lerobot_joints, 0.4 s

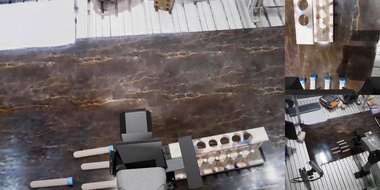R joints -1 98 79 -61 11 84, 346 6 96, 16 -19 -97, -98 -9 -15, 42. Camera 149 6 805, 50 -5 -86, -9 -100 0
{"j1.pos": -0.7, "j2.pos": 97.9, "j3.pos": 79.0, "j4.pos": -61.3, "j5.pos": 11.1, "j6.pos": 84.0, "grip.pos": 57}

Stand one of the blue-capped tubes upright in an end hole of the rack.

{"j1.pos": -2.3, "j2.pos": 95.4, "j3.pos": 73.0, "j4.pos": -56.7, "j5.pos": 3.2, "j6.pos": 84.8, "grip.pos": 57}
